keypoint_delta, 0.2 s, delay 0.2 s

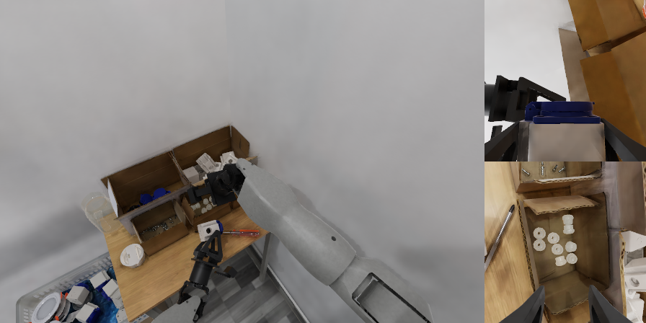R -103 672 450, -44 86 26, -35 -43 83, 38. L -93 728 334, 28 -23 93, -40 85 33, 64. Base. Camera 836, 0 75 67, 100 0 0

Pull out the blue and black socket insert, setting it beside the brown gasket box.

R564498480453485445459467515 L478485497555484476505545509 B500500500
